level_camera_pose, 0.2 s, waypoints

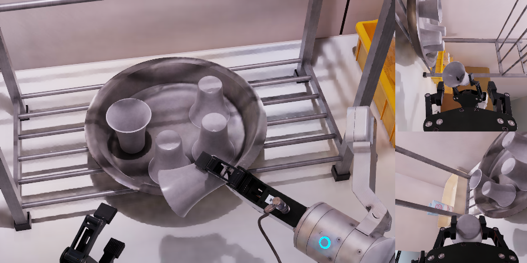R 23 593 423, -70 22 68, 45 88 18, 35. L -99 599 340, 43 0 90, -1 -100 0, 68. Camera 782, 0 78 63, 100 0 0
R506648356430522568545588518035 L475650335543500590499400500068

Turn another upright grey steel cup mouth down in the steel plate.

R505647357432529568557578524000 L473650334543500590499400500069
